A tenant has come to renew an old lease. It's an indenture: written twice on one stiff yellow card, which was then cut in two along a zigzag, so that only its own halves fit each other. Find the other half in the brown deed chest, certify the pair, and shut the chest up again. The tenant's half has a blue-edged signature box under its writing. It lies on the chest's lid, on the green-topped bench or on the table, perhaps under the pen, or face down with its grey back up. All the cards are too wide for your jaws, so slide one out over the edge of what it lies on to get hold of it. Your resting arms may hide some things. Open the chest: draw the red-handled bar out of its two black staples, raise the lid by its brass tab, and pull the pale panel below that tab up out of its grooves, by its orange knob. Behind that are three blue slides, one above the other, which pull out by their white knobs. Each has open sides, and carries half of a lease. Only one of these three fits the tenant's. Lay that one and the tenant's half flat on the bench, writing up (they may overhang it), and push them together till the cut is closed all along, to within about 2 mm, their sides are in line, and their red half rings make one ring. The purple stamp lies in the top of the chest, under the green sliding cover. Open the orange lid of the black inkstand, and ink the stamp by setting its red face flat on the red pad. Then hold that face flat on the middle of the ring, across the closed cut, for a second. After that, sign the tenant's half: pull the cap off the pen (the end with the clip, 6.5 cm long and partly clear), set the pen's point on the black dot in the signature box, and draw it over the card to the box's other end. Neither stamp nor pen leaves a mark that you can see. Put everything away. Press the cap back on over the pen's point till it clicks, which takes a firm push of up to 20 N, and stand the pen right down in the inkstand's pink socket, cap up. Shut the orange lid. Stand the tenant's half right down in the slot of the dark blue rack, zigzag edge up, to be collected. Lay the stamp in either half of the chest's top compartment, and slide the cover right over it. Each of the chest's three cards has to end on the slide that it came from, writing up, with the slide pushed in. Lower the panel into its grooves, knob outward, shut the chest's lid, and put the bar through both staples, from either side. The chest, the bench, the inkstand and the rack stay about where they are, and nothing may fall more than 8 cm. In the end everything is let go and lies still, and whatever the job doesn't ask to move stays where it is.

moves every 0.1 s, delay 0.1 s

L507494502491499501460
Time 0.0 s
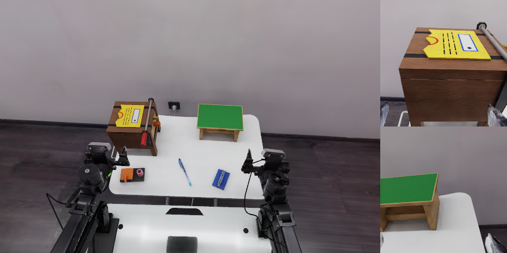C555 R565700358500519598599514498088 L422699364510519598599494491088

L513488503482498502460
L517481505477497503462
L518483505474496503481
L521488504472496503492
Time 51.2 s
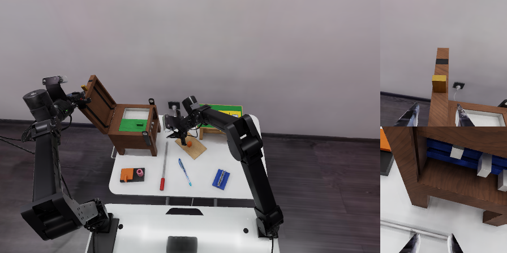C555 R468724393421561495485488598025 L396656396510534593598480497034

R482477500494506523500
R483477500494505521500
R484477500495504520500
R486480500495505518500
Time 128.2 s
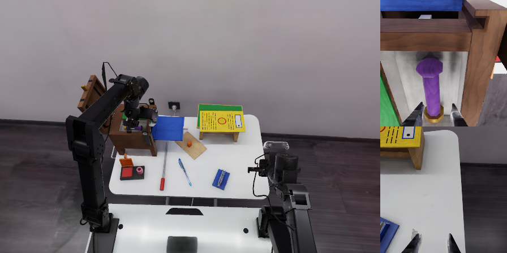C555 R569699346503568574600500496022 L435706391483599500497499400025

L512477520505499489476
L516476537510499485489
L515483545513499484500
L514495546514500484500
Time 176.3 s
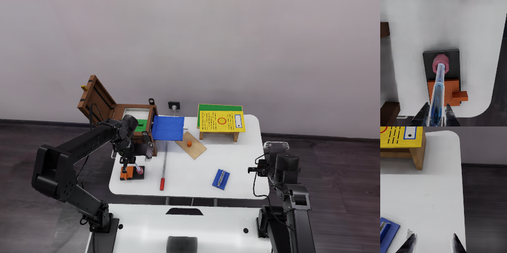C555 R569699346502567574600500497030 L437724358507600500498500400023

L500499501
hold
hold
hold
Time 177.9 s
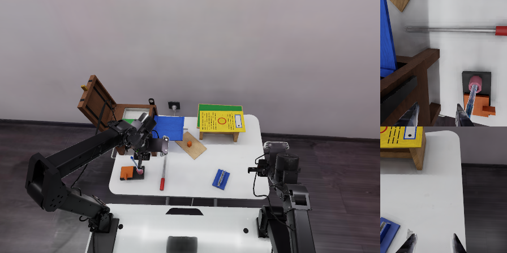C555 R569699346502567574600500497030 L456710365507594534495534406034

L557499531535493498500
L554499530534494498500
L550499528532495498500
L546499525531496498500
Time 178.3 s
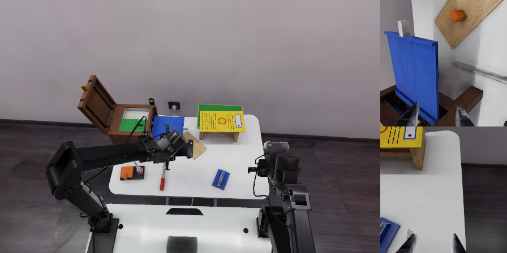C555 R569699346502567574600500497030 L478712374505573568498569427034

L541499522528496498500
L538499520526496498500
L535499518523496498500
L533497517522496497500
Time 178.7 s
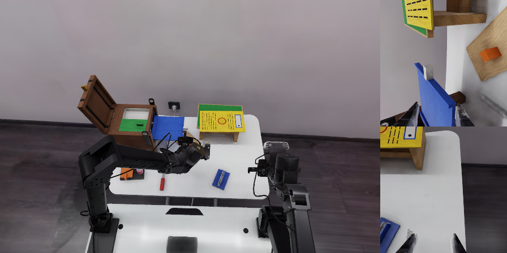C555 R569699346502567574600500497030 L494716380504549587498587452034

L529498514520496497500
L526498513519496498500
L524498511518497498500
L523499511517497498500
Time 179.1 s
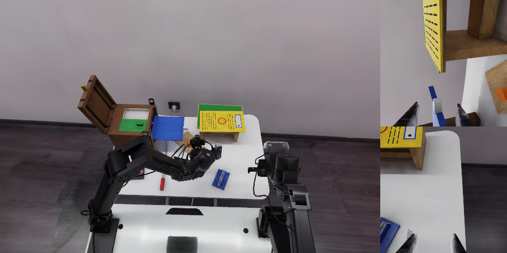C555 R569699346502567574600500497030 L505719385503528596499596472034

L522499509516497497500
L522500509515497498500
L523501508514498498500
L524504508514499499500
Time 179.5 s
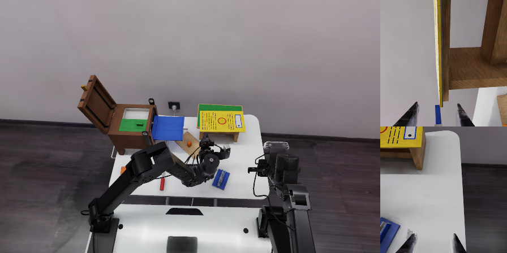C555 R569699346502567574600500497030 L514722389502510599500599490034

L514500504509500499500
L504497501504499499500
L500493500502499497500
L499495499501499497500
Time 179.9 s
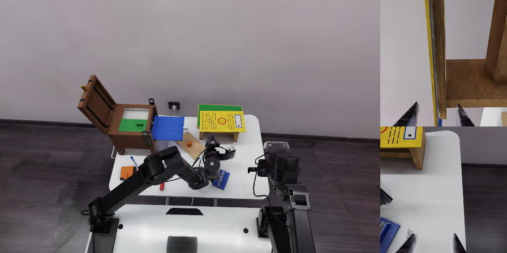C555 R569699346502567574600500497030 L519723391503501600498600499034

L499496499
L499497499
L499497499
L500497499
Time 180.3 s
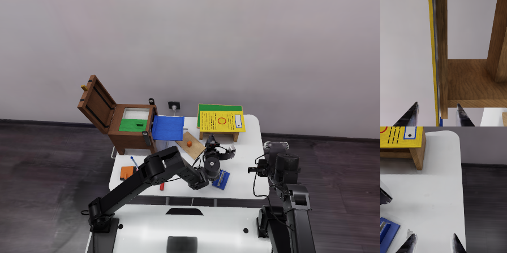C555 R569699346502567574600500497030 L519723390502501600499600499034

L500498500
hold
hold
L501500509500501500500
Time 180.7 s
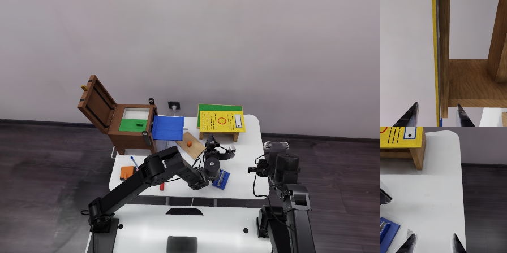C555 R569699346502567574600500497030 L519723390502501600500600499034

L503501518500502501500
L503501524
L502504524
L500506514499500502500
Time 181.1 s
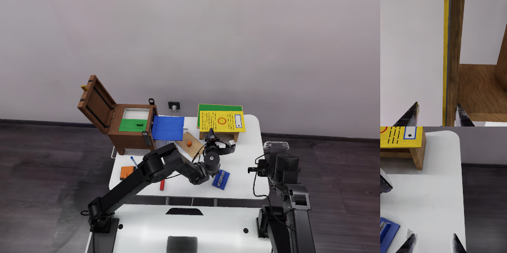C555 R569699346502567574600500497030 L519721397502500600502600500034

L499505504499500501500
L499505500
L500505500
L500504500500500501467
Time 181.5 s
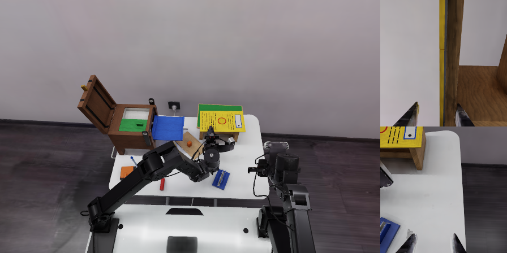C555 R569699346502567574600500497030 L519721399502500600502600500034

L500504500500500501467
L500504500500500501480
L500504500
L500502500
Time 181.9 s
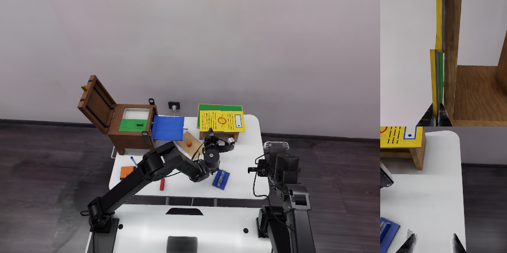C555 R569699346502567574600500497030 L519722399502500600502600500004

hold
hold
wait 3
L495497500
L490494500501501499498
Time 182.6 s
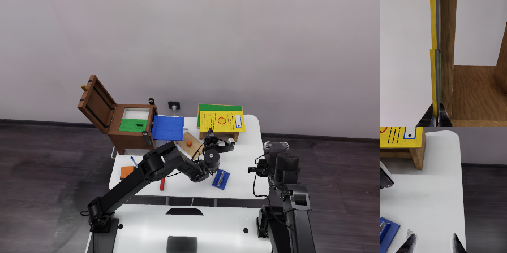C555 R569699346502567574600500497030 L519722399502500600501600500004

L485486499499501500498
L482478499498500501498
L477476494497501500498
L470482490496502500498
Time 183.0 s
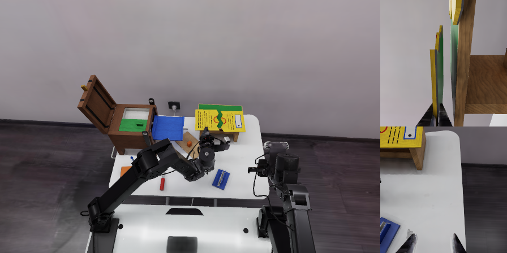C555 R569699346502567574600500497030 L513717398502501600500600499004

L455489483493502500498
L444491478491502500498
L438492475491501499498
L437494475491501499498
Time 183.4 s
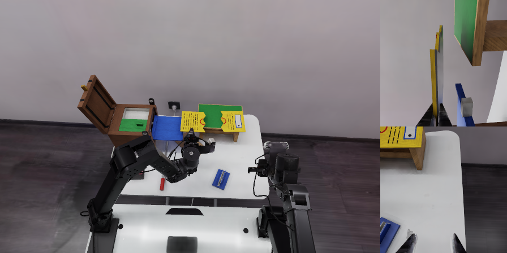C555 R569699346502567574600500497030 L495712391504510599498599490004

L446496478492501499498
L455497481492501499498
L469501487495501498498
L478504491497500497498
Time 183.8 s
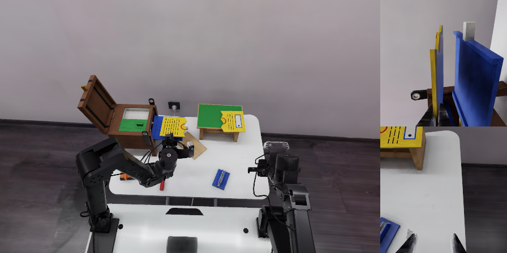C555 R569699346502567574600500497030 L475709384505519598499598481004

L488514495498499499498
L492520498
L495516499
L497506500
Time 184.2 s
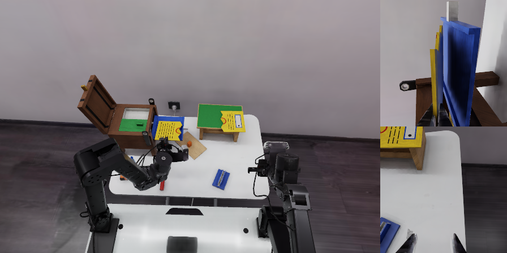C555 R569699346502567574600500497030 L470715382505522598499598478004

hold
hold
hold
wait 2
L499502499
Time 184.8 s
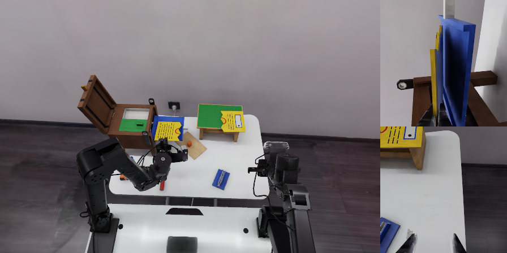C555 R569699346502567574600500497030 L470715382504521598500598479004

L500504499
L500503500
hold
L500501499500500501528
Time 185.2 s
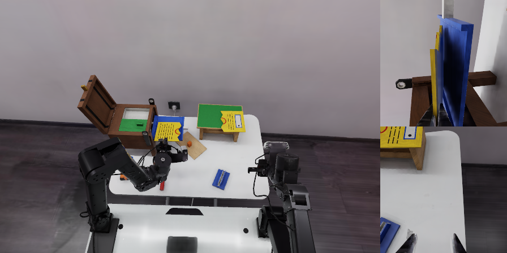C555 R569699346502567574600500497030 L470716382504521598501598479004

L500501500500500501528
L500501500500500501520
hold
hold
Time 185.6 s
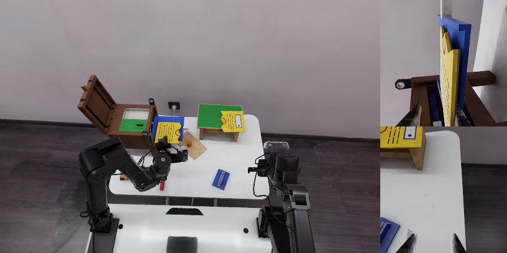C555 R569699346502567574600500497030 L470716382504521598500598479030

hold
hold
L500505500
L500510500
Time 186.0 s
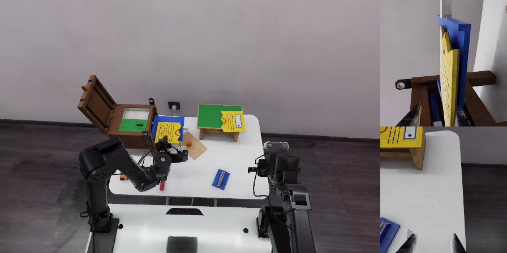C555 R569699346502567574600500497030 L470716382504521598500598479030

L500512500
L499511500
L500511507500500499514
L499511515500500500514
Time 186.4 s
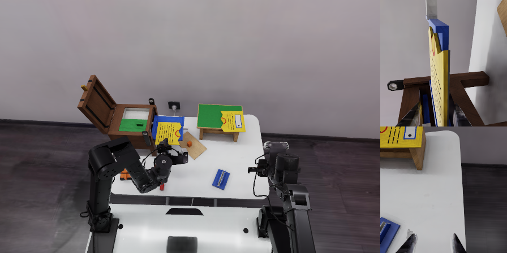C555 R569699346502567574600500497030 L470721382504521598500598479033

L500512513499500500508
L501513506499501501500
L502514501498502502500
L501514500
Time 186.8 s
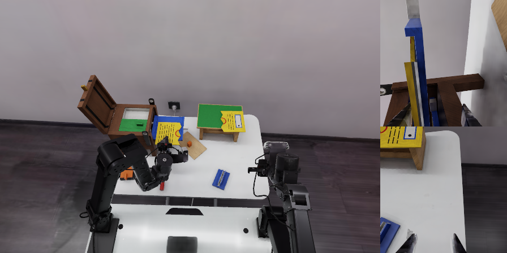C555 R569699346502567574600500497030 L470725386504522597499598478043

L500510500
L500509498498501502500
L499508506497501503500
L499508514497501503500
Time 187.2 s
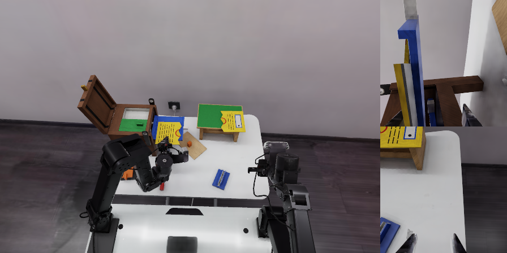C555 R569699346502567574600500497030 L470726387504520598501598480044

L499509519496502503500
L499509519497502503500
L500509519497502503500
L500509519497502503500
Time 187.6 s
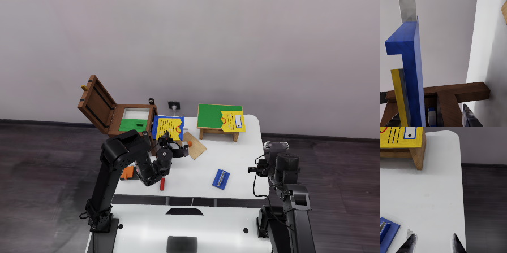C555 R569699346502567574600500497030 L470726394504520598501598480045

L500510511496501504500
L500510503496501504500
L500498497498501502500
L499486496500500500500
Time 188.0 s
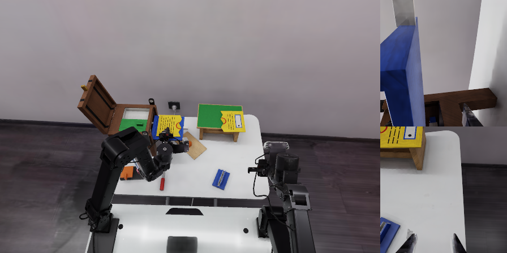C555 R569699346502567574600500497030 L470726398504521598500598479045

L500488496
L500493499
hold
hold
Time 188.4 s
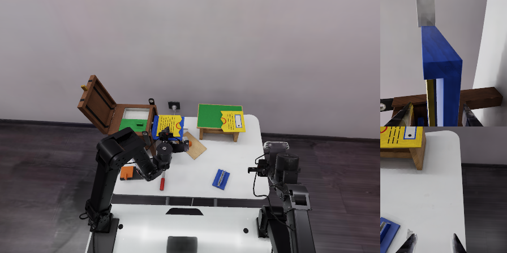C555 R569699346502567574600500497030 L471723398504520598500598480045

hold
L499504496498500501492
L500508493498501501492
L501512494498501502495
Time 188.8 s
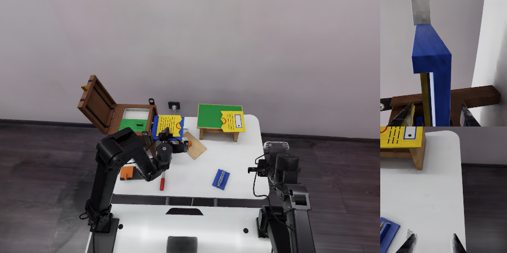C555 R569699346502567574600500497030 L470724397504521598499598479040

L501514497498501501500
L500510499
L501509498
L500509489497501502500
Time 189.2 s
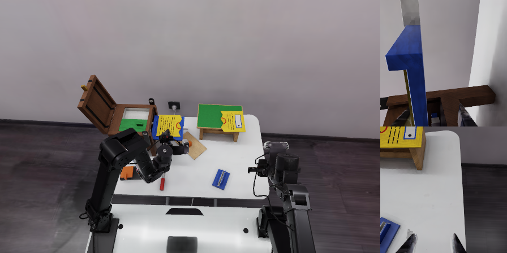C555 R569699346502567574600500497030 L471725396504521598500598479037

L500509481497501502500
L500509483497501502500
L500509491497501502500
L499497499498500501500
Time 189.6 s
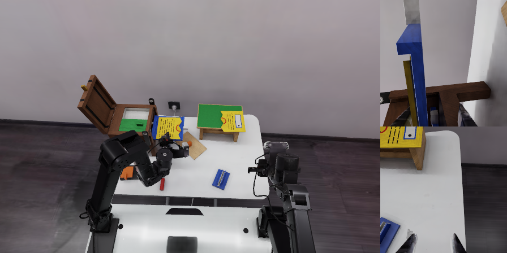C555 R569699346502567574600500497030 L471725392504520598500598480037

L500486503500500500500
L500488503
L501494502
hold
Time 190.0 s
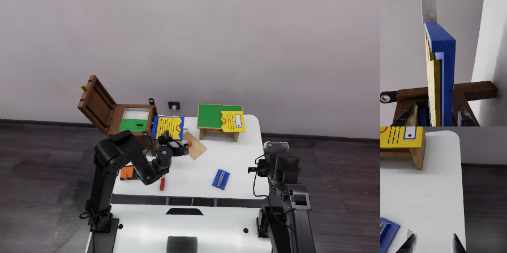C555 R569699346502567574600500497030 L470722392504520598500598480037

hold
hold
hold
R485501511501491500493 L499498487500499499500
R470503523503482501493 L498497474501498498500
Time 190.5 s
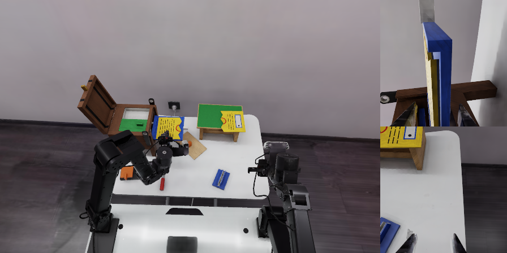C555 R568699347502567574600500498029 L470722392504521598500598479037

R455506535504472501500 L497498467
R448508539504467502500 L496499468
R445508541505465502500 L486492475497495492500
R444507541506464502500 L476486482494491486500
